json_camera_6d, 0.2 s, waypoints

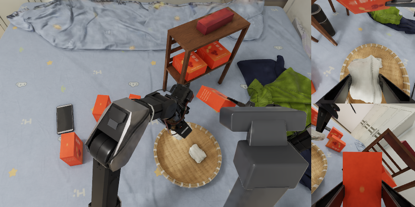R 271 8 763, -55 -51 66, 42 -85 -31, 49. L 96 97 760, 33 38 86, 64 58 -51, 44. Camera 876, 2 -53 -85
{"right": {"position": [0.271, 0.008, 0.763], "rotation": [-0.719, -0.104, -0.687, 0.419, -0.853, -0.309], "gripper": 0.049}, "left": {"position": [0.096, 0.097, 0.760], "rotation": [0.693, -0.719, 0.054, 0.640, 0.579, -0.505], "gripper": 0.044}}

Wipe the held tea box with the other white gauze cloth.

{"right": {"position": [0.252, 0.020, 0.757], "rotation": [-0.713, -0.100, -0.694, 0.414, -0.859, -0.301], "gripper": 0.005}, "left": {"position": [0.088, 0.072, 0.736], "rotation": [0.635, -0.771, -0.045, 0.638, 0.557, -0.532], "gripper": 0.000}}
